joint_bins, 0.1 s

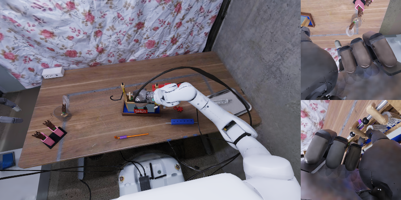R joints -24 -34 -38 -115 -86 56 38, 547 -18 148, 67 -23 -71, -33 -94 0, 7, tips -40 -147 232, -41 -164 235, -20 -140 138, -1 -141 133, 16 -150 128. L joints 123 63 -96 -122 -15 20 -60, 360 444 424, -8 -37 -93, 81 52 -27, 60, tips -91 129 214, -93 203 219, -43 153 124, -25 150 119, -9 162 112. Camera 41 38 878, 56 -10 -83, -18 -98 0

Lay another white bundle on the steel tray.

128 128 128 128 128 128 128 0 128 128 128 128 128 128 128 128 128 128 128 128 128 128 128 128 128 128 128 128 128 128 160 128 128 128 128 128 128 128 128 128 128 128 128 128 128 128
